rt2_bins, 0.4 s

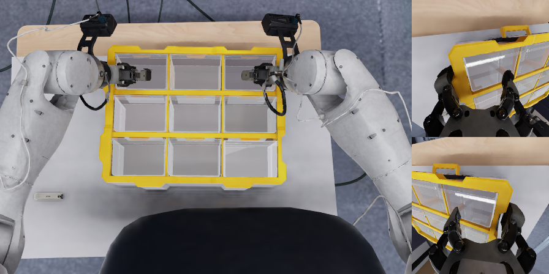R 484 -131 130, 27 34 -90, 6 -94 -34, 95. L 491 173 132, 25 -36 -90, -12 -93 34, 95. Camera 188 4 1128, 16 0 -99, -2 -100 0

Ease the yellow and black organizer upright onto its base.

0 128 132 128 128 128 128 56 128 124 128 128 128 128 56
